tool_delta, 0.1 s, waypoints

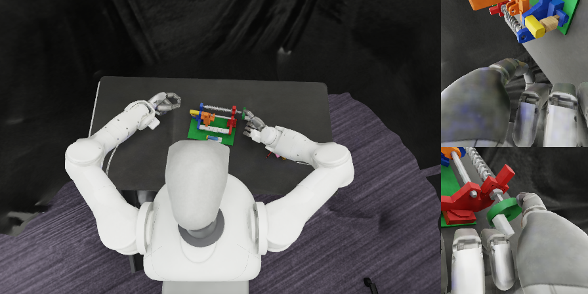R 128 1164 520, -77 -2 64, -1 -100 -4, 55, tips -45 -68 200, -43 -134 199, -17 -77 100, 3 -78 93, 23 -84 83. L -170 1131 566, 89 45 2, -26 47 85, 0, tips -37 90 189, -37 96 189, -20 75 101, 1 77 96, 18 80 85. Camera 1240, 1 95 30, 100 -1 0

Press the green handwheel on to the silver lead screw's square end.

R500500500500501500456i500500500 L500502519503506498500i500500500r500500500l500500500
